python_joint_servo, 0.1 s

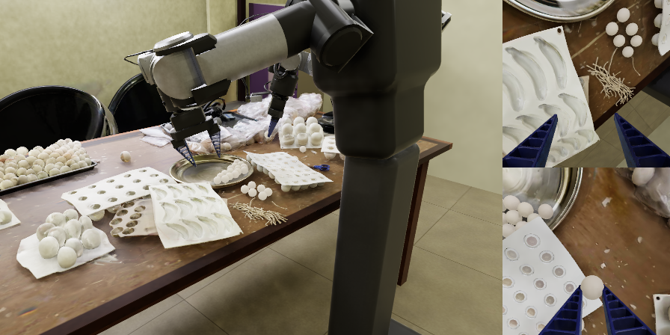R joints -42 -30 21 -91 -42 91 -97, 449 -154 104, 25 21 -94, 65 -76 0, 23. L joints -44 65 -34 -94 90 95 98, 313 262 157, -22 -26 -94, -60 -72 34, 69. Camera -464 896 543, 64 -67 -38, -72 -69 0
right.servo_j([-0.732, -0.525, 0.374, -1.590, -0.732, 1.588, -1.686])
right.gripper.move(0.023)
left.servo_j([-0.764, 1.135, -0.596, -1.633, 1.577, 1.655, 1.708])
left.gripper.move(0.069)

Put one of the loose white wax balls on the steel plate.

right.servo_j([-0.784, -0.428, 0.405, -1.498, -0.674, 1.461, -1.679])
right.gripper.move(0.017)
left.gripper.move(0.070)
